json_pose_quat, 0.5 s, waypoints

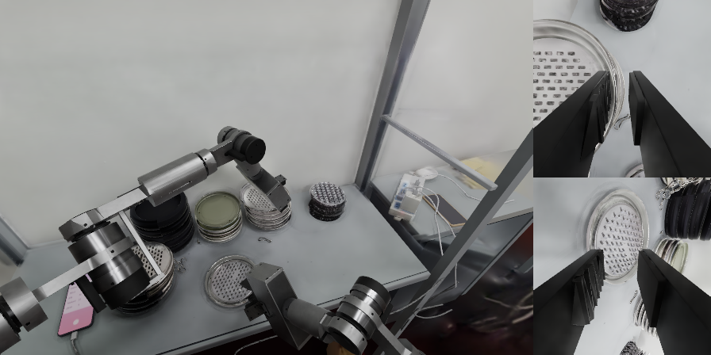R 561 41 68, 57 49 -65, 49 43 76, 29. L 790 -32 124, 27 -38 -89, -81 -58 0, 16. Base. Camera 252 2 643, 79 0 -62, 0 -100 0
{"right": {"position": [0.561, 0.041, 0.068], "rotation": [0.174, 0.376, 0.828, 0.377], "gripper": 0.029}, "left": {"position": [0.790, -0.032, 0.124], "rotation": [0.111, 0.863, -0.445, 0.212], "gripper": 0.016}, "base": [0.000, 0.000, 0.000]}

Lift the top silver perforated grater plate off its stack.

{"right": {"position": [0.556, 0.037, 0.077], "rotation": [0.174, 0.376, 0.829, 0.377], "gripper": 0.030}, "left": {"position": [0.791, -0.032, 0.124], "rotation": [0.111, 0.864, -0.444, 0.211], "gripper": 0.017}, "base": [0.000, 0.000, -0.001]}
